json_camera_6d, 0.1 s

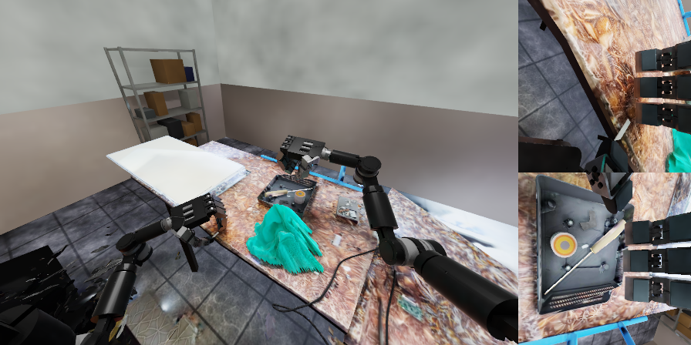R 132 9 763, 2 75 66, 40 60 -69, 18, tips -113 -70 126, -94 -93 123, -70 -111 123, -47 -128 115. L -173 241 702, 23 73 64, 48 -66 58, 39, tips -111 66 131, -107 111 131, -83 129 130, -59 147 123. Base. Camera 600, 0 -83 -55
{"right": {"position": [0.132, 0.009, 0.763], "rotation": [0.916, -0.280, 0.289, 0.402, 0.603, -0.689], "gripper": 0.018, "thumb": [-0.113, -0.070, 0.126], "index": [-0.094, -0.093, 0.123], "middle": [-0.070, -0.111, 0.123], "ring": [-0.047, -0.128, 0.115]}, "left": {"position": [-0.173, 0.241, 0.702], "rotation": [-0.846, -0.175, 0.504, 0.481, -0.658, 0.580], "gripper": 0.039, "thumb": [-0.111, 0.066, 0.131], "index": [-0.107, 0.111, 0.131], "middle": [-0.083, 0.129, 0.130], "ring": [-0.059, 0.147, 0.123]}, "base": [0.000, 0.000, 0.000]}

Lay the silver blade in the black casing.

{"right": {"position": [0.133, 0.009, 0.763], "rotation": [0.916, -0.280, 0.289, 0.401, 0.603, -0.689], "gripper": 0.018, "thumb": [-0.113, -0.070, 0.126], "index": [-0.095, -0.093, 0.123], "middle": [-0.071, -0.111, 0.123], "ring": [-0.047, -0.128, 0.115]}, "left": {"position": [-0.173, 0.240, 0.702], "rotation": [-0.848, -0.182, 0.498, 0.488, -0.634, 0.600], "gripper": 0.038, "thumb": [-0.111, 0.066, 0.131], "index": [-0.107, 0.110, 0.130], "middle": [-0.083, 0.129, 0.130], "ring": [-0.059, 0.147, 0.123]}, "base": [0.000, 0.000, 0.000]}
